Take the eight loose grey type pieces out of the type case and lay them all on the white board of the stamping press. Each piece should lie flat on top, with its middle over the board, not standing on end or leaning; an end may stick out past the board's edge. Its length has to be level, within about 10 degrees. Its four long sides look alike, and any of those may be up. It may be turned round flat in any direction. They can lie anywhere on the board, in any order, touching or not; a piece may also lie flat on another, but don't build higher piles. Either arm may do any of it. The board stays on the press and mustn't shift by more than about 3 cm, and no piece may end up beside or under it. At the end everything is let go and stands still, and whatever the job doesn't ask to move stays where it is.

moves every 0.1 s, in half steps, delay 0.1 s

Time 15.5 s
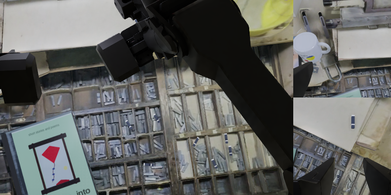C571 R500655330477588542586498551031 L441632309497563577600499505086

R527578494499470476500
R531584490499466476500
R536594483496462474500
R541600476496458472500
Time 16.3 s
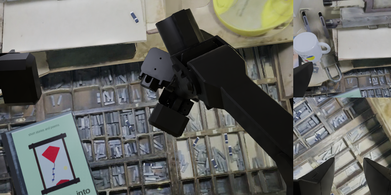C571 R516693321489596527542480589031 L441632309497563577600499505086

R554592438491454479500
R553584434491454481500
R551576430492456483500
R547566431490460485500
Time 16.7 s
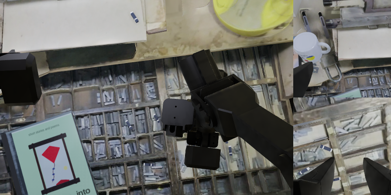C571 R527710308495598518508483598031 L441632309497563577600499505086

R541556436490464487500
R534544445493470491500
R529534451493476493500
R521524465495482495500
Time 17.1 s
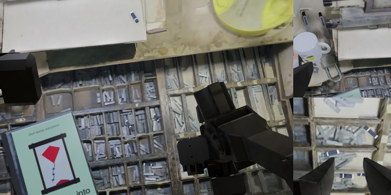C571 R535720296499599510484489598031 L441632309497563577600499505086

R511514480497488496500
R505506491
hold
hold
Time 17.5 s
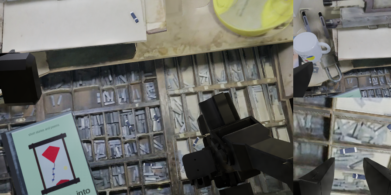C571 R537722292499600509477492597031 L441632309497563577600499505086

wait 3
R501508504
R501518504500500502500
R500520502
R500518500
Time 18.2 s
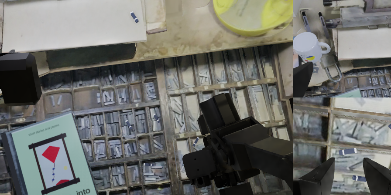C571 R538724292499600509477491597031 L441632309497563577600499505086

R500518502
R500512502
R500510500
R498512500
